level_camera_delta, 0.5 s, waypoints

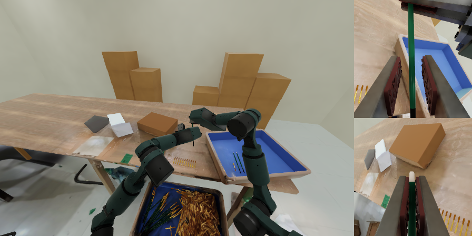R 81 331 486, -53 52 67, 80 58 17, 4. L 69 350 413, 55 43 72, 78 -58 -25, 17. Base. Camera 611, 0 53 85, 100 0 0

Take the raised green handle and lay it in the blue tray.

R500500500500500500496 L494496492500500500499 B500500500
